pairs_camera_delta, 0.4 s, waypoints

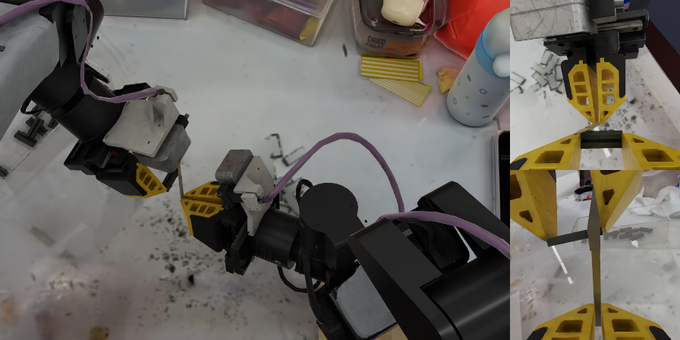R -72 39 830, -90 -32 29, 43 -72 55, 3. L -99 3 782, 60 57 56, -43 82 -38, 27. Camera 866, 4 -39 -92

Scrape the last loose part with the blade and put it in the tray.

R: position x=+1 y=+1 z=+4 rotation rx=-2.8 ry=-0.2 rz=+0.7 grip=-3 | L: position x=+0 y=+0 z=+0 grip=-27
